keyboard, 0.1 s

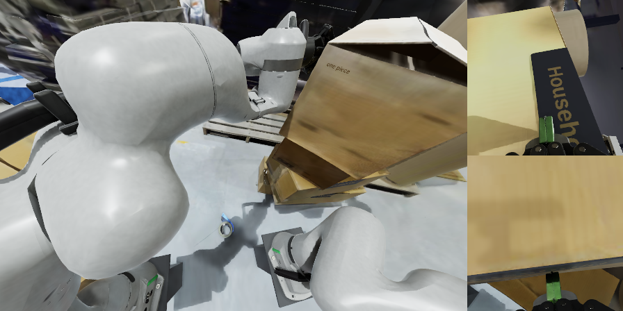R 625 125 371, -40 80 45, 64 -12 76, 0. L 347 133 537, 94 -4 35, -3 -100 -3, 0. Camera 1163, 8 82 56, 100 -9 0

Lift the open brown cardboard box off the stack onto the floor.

R> a2 w2 L> d2 s1 x1
